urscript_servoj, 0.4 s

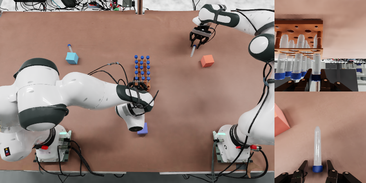R joints -12 61 30 -69 -16 106 -144, 648 -398 16, -36 14 -92, 35 94 0, 42. L joints -72 31 -6 -125 94 114 27, 338 32 101, 92 1 -39, 0 100 2, 20. Camera -91 18 1045, 35 1 -94, 0 -100 -1
servoj([-0.2082, 1.0654, 0.5202, -1.2030, -0.2841, 1.8427, -2.5139]) # right
rq_move(134) # right
servoj([-1.2554, 0.5349, -0.0982, -2.1781, 1.6442, 1.9827, 0.4627]) # left
rq_move(196) # left

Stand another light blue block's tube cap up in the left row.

servoj([-0.2082, 1.0661, 0.5212, -1.2001, -0.2863, 1.8425, -2.5139]) # right
rq_move(255) # right
servoj([-1.2560, 0.5347, -0.0997, -2.1748, 1.6340, 1.9750, 0.4655]) # left
rq_move(154) # left
